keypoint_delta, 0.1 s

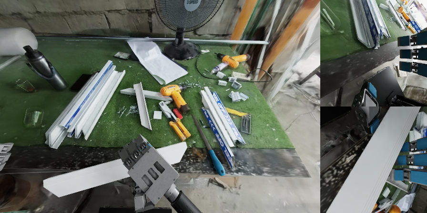R -94 520 96, -12 94 33, 21 35 -91, 49, tips -102 -54 142, -117 -137 144, -80 -139 137, -43 -136 124. L -623 454 93, 22 94 26, 95 -26 16, 79, tips -102 54 141, -120 149 144, -93 167 143, -60 173 138. Camera 582, -2 81 59, 100 2 0

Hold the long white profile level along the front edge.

R489496501493496496500492529t500500500i500500500m500500500r500500500 L544486489518498470507497523t500501500i500500500m500500500r500500500
